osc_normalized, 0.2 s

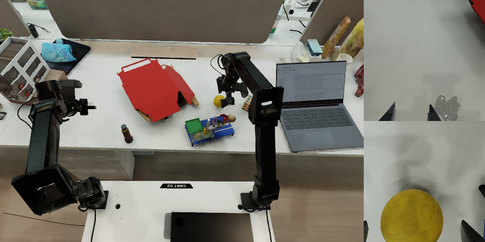R 455 -197 51, -2 12 -99, -100 -7 1, 84. L 319 387 173, 64 -1 -77, -1 -100 1, 30. Camera -177 4 869, 53 -1 -85, 0 -100 2

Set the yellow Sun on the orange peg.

[-0.001, 0.002, -0.034, 0.000, 0.000, 0.000, -0.88, -0.001, 0.000, -0.002, 0.000, 0.000, 0.000, 0.32]
